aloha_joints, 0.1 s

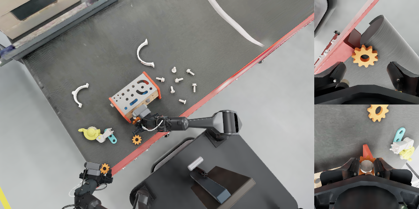R joints 51 100 -77 -11 41 58, 310 41 125, 44 32 -84, -4 94 34, 25. L joints 39 86 -47 -25 55 97, 249 361 47, 23 -24 -94, 75 66 1, 71. Camera 165 47 1021, 18 -15 -97, -64 -77 1
[0.676, 1.493, -0.816, -0.428, 0.962, 1.688, 0.82, 0.895, 1.742, -1.348, -0.187, 0.717, 1.018, 0.29]

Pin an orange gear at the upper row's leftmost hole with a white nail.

[0.674, 1.497, -0.809, -0.413, 0.954, 1.680, 0.84, 0.894, 1.712, -1.340, -0.251, 0.719, 1.007, 0.00]
